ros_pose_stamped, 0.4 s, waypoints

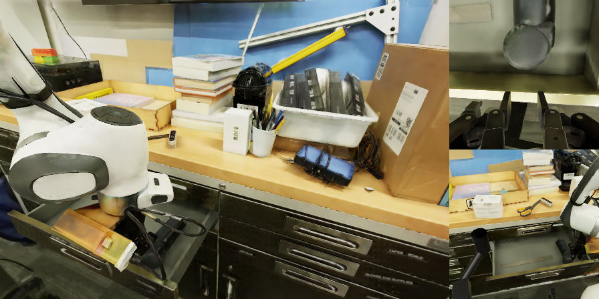R 360 -26 -128, -2 15 -99, 17 -97 -15, 32. Camera 182 -379 329, 75 46 -47, 53 -85 3
pose: {position: {x: 0.3596, y: -0.0260, z: -0.1285}, orientation: {x: -0.994, y: -0.084, z: 0.006, w: 0.074}}
gripper: {position: 0.0317}

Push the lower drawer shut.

pose: {position: {x: 0.3148, y: -0.0279, z: -0.1810}, orientation: {x: -0.990, y: -0.085, z: -0.030, w: 0.107}}
gripper: {position: 0.0006}
